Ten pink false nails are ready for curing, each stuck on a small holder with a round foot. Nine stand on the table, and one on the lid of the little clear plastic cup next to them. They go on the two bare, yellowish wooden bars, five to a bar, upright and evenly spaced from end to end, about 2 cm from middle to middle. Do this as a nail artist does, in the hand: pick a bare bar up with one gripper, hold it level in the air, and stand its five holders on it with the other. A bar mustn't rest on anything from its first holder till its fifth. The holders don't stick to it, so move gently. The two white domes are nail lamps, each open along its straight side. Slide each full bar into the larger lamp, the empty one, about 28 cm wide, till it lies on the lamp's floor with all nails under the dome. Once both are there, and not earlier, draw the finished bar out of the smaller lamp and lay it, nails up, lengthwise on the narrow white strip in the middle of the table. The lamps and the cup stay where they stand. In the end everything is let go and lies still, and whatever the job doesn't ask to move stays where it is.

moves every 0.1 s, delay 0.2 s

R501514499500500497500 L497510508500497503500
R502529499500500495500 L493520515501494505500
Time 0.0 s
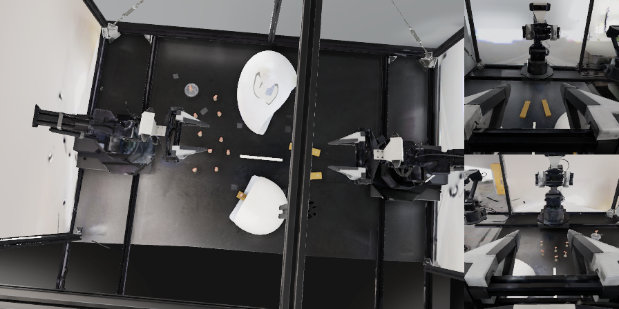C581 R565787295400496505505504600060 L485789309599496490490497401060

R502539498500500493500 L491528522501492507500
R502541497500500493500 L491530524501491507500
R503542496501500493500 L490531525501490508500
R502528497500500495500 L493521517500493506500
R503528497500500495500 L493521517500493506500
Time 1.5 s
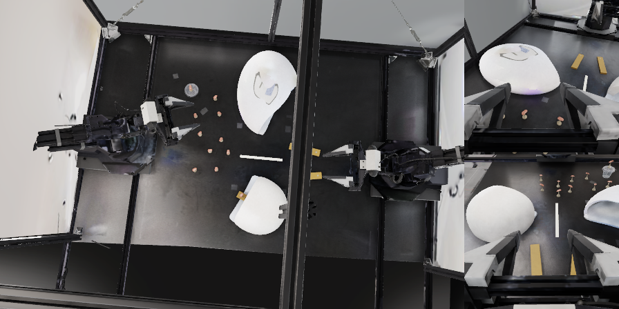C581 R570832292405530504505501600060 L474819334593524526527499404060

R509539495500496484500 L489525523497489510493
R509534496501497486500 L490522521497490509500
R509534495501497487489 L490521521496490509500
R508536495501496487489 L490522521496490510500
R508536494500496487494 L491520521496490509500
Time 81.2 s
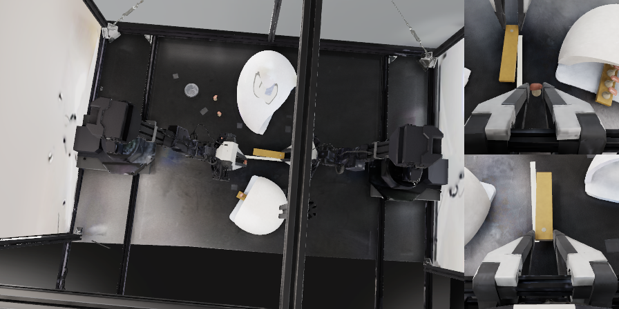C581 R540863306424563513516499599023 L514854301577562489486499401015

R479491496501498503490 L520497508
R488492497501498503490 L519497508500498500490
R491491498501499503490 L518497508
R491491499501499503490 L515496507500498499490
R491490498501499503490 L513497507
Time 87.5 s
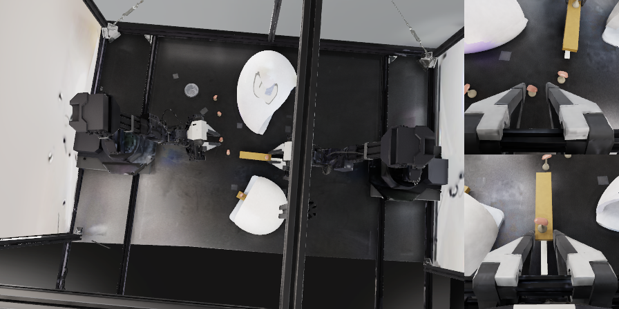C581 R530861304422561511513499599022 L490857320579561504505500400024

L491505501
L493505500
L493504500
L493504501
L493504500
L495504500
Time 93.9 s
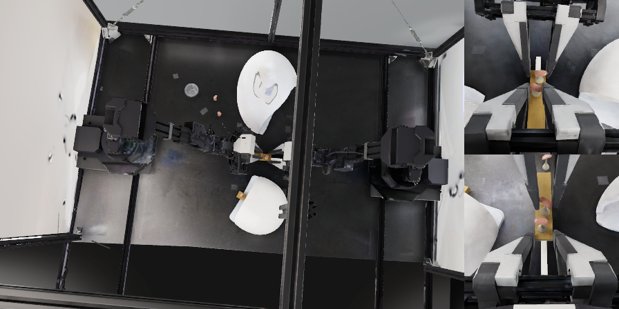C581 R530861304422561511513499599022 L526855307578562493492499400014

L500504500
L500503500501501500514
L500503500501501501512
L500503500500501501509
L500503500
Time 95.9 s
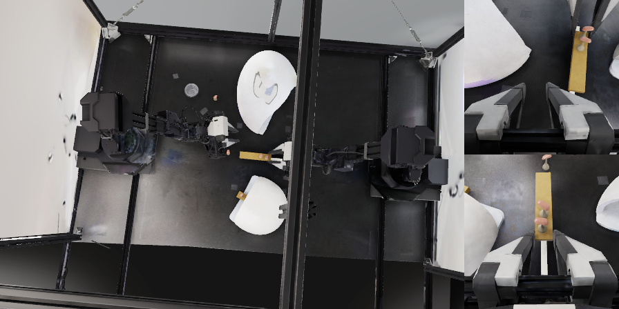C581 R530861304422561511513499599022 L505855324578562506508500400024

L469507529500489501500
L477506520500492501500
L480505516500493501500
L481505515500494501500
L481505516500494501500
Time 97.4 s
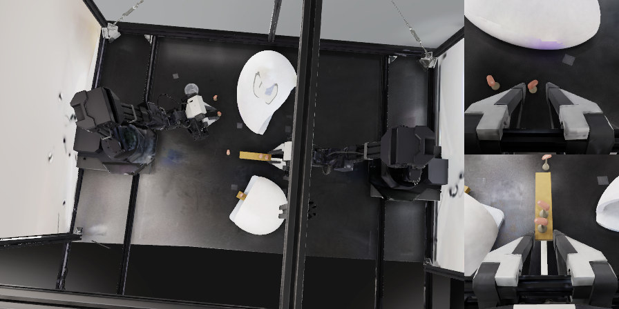C581 R530861304422561511513499599022 L488857343575561526533500406024

L493504499
L493504498
L493504499
L495503499
L497502499
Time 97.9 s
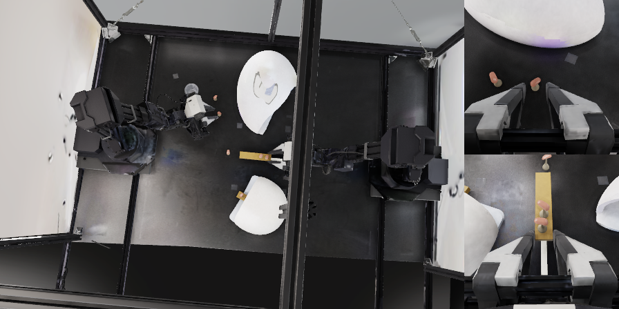C581 R530861304422561511513499599023 L487858344574562527534500406024

hold
hold
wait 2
L504504502
L509508504
L513510506
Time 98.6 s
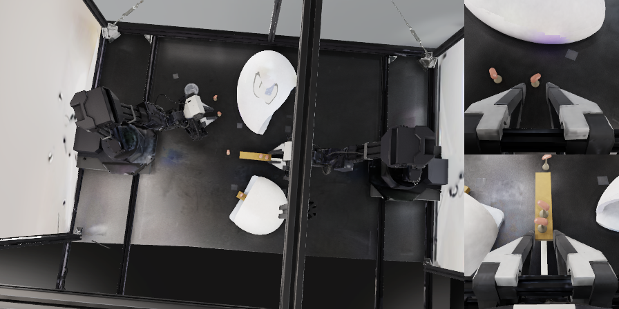C581 R530861304422561511513499599023 L486859343573563527534500406024

L516510508
L514507508
L512506507
L509503505
L507501504
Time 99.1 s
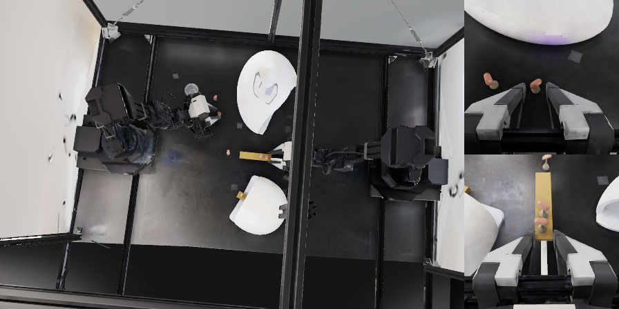C581 R530861304422561511513499599023 L489863345573563526534500406024

L505499503
L504499503
L503499503500499499475
L504499502500499499475
L503499502500499499487
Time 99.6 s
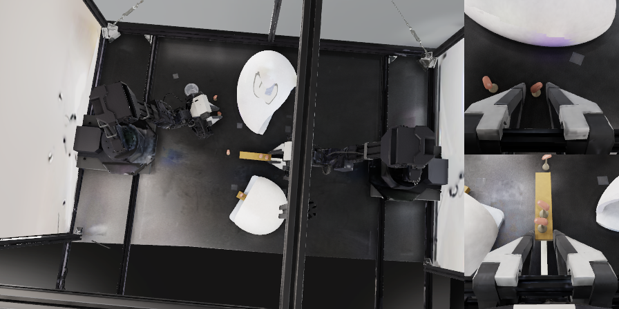C581 R530861304422561511513499599023 L490863345573563526534500406019

L502500501500500499487
L501500500500500499487
L502486498
L503473496500502500490
L512473483500506500490
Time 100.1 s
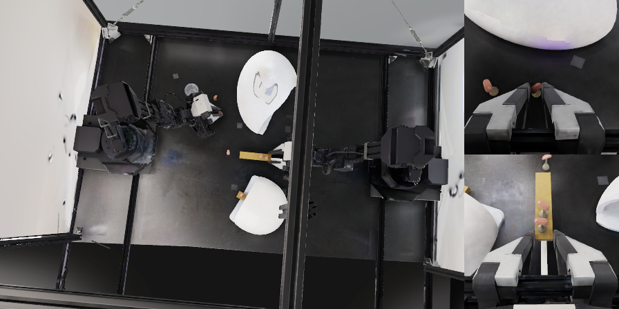C581 R530861304422561511513499599023 L491863346573562527534500406013

L520481471500511500490
L525488462500514500490
L518492473501510499490
L518494474501509499490
L521495470500510499490
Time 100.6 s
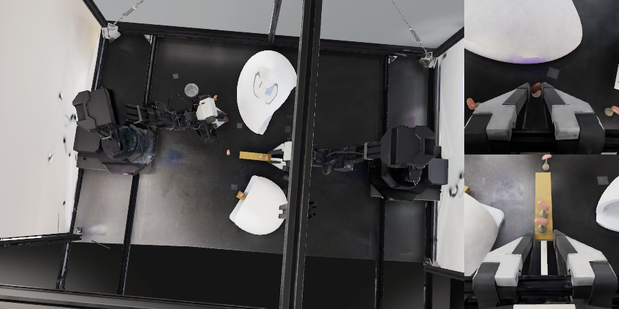C581 R530861304422561511513499599023 L497856338575563519525500403013

L525496463500513499490
L518498471500510500490
L518498472501509500490
L521498468501510500490
L523498463500511500490
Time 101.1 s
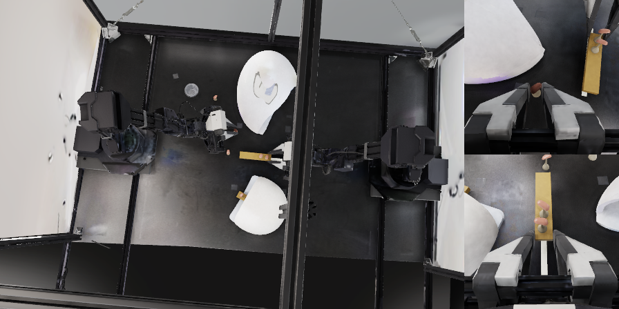C581 R530861304422561511513499599023 L506854327578562509512499401013

L518498470500509500490
L515499476500507500490
L514498478500506500490
L513498479500506500490
L511498480500506500490
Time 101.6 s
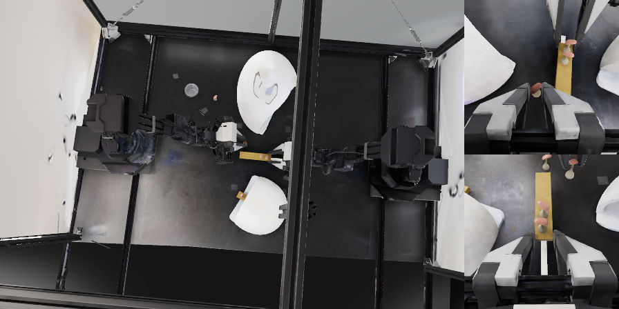C581 R530861304422561511513499599023 L514853317578562500501500400013

L509498483500505500490
L508498486501504500490
L507498487500503499490
L506498487500503499490
L506497488500503499490
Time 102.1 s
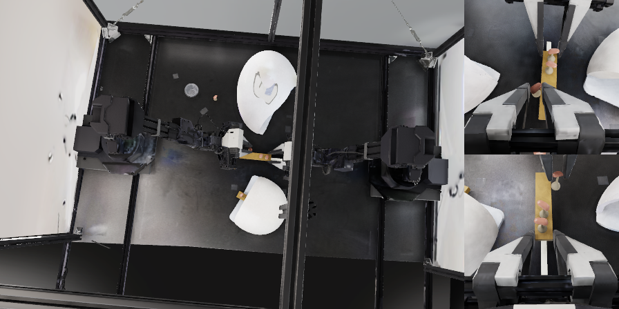C581 R530861304422561511513499599023 L518853311578563496496499400013

L507497488501504499490
L505497490501503499490
L502498493
L501498494
L501498495
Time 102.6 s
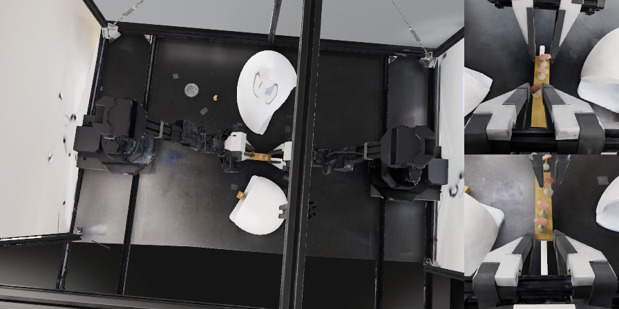C581 R530861304422561511513499599023 L520853308578562495494499400013

L501498495
L501498495
L501498496
L502498498
hold
hold
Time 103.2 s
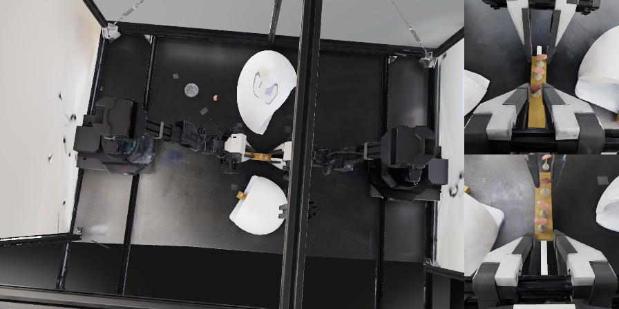C581 R530861304422561511513499599023 L520853307578562494492500400013

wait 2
L502502500
L504505500
L504506500
L503506500
L502505500
L501505500
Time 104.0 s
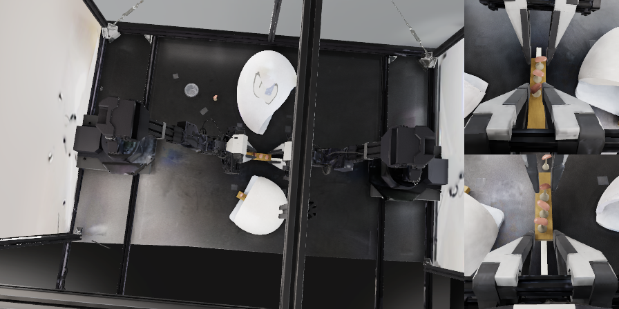C581 R530861304422561511513499599023 L521854307578562494492500400013

L500503500
hold
L500501500500500500514
L500501500500500501512
L500501500500500501509
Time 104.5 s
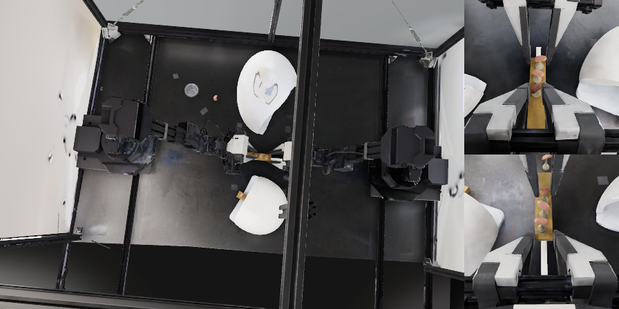C581 R530861304422561511513499599023 L521855307578562494492500400014

hold
hold
hold
L492494501
L484489502
L472489504
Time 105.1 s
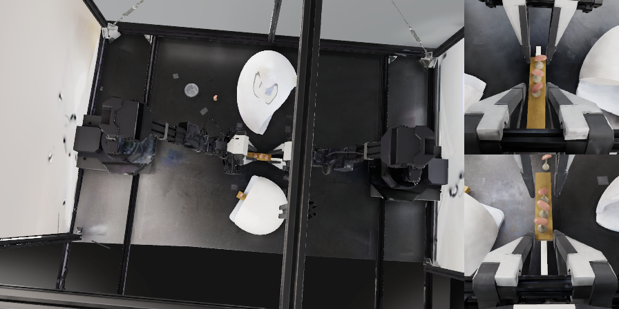C581 R530861304422561511513499599023 L521856307578562494492500400024

L463494506
L459503508499498500500
L460508508
L464510508
L476507507
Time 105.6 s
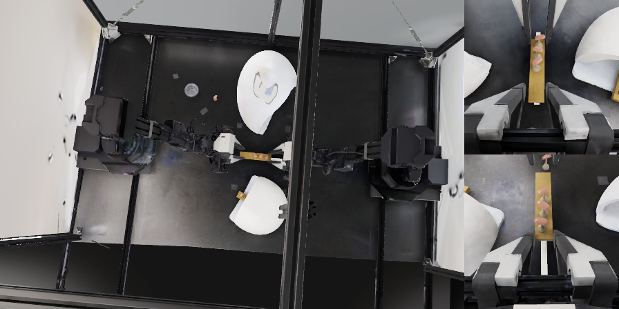C581 R530861304422561511513499599023 L510854308578562493491500400024

L480506507
L481506508
L480507508499497501500
L483505508499497501500
L485505506
